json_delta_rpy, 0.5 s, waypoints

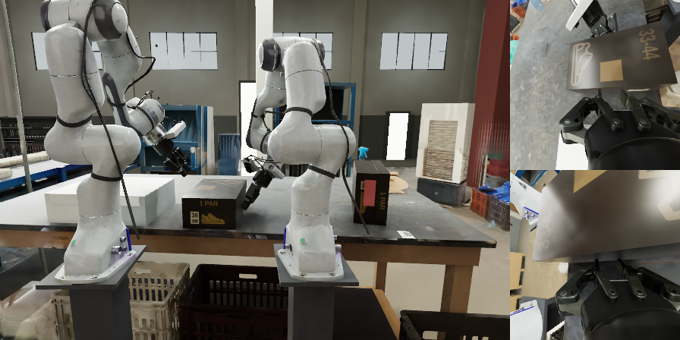R 380 -107 45, -38 55 -75, 86 -9 -50, 44. L 409 138 188, 16 -57 -81, -95 12 -28, 44. Camera -883 -130 437, 98 -2 -19, -2 -100 0

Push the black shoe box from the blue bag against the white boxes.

{"right": {"position": {"x": 23.6, "y": 106.0, "z": 0.8}, "rotation": {"roll": 0.7, "pitch": 0.1, "yaw": -1.3}, "grip": 0.49}, "left": {"position": {"x": -1.3, "y": 8.1, "z": 11.8}, "rotation": {"roll": 1.5, "pitch": 1.3, "yaw": 0.5}}}
